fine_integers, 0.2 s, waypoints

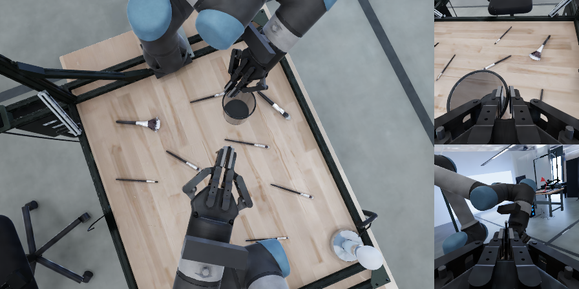R 36 32 383, 58 82 -5, 80 -57 -19, 6. L 125 198 223, -68 -20 -70, -18 98 -11, 9. Camera 11 12 804, 4 12 -99, 93 -37 0
3557,3233,38318,-17209,-6881,-14783,557,12547,19818,22321,1550,-23582,2211,912

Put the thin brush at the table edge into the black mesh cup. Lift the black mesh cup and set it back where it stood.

6983,7109,38678,-17233,-6898,-14796,0,12547,19818,22322,1558,-23599,2202,0
